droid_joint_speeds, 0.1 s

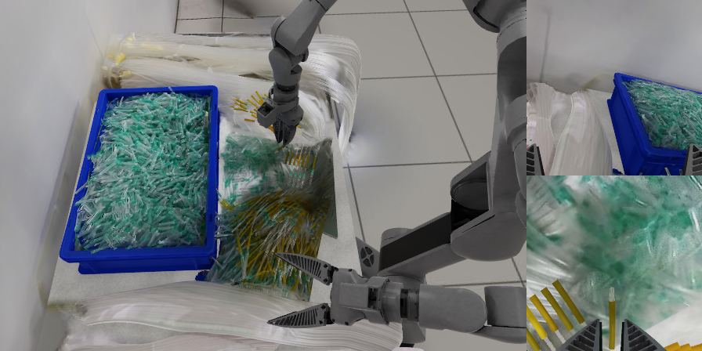R joints 33 -31 -130 -93 96 -57 5, 471 -170 44, 0 0 -100, 85 -53 0, 17. L joints 133 1 -43 -159 -56 34 -4, 369 368 253, 94 0 -35, 11 -94 31, 119. Camera 328 649 1068, 14 -55 -83, -97 -25 0

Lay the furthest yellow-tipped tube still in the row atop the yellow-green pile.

[-0.05, 0.00, -0.02, 0.02, -0.03, 0.04, 0.02, 0.85, 0.00, 0.00, 0.00, 0.00, 0.00, 0.00, 0.00, 0.01]
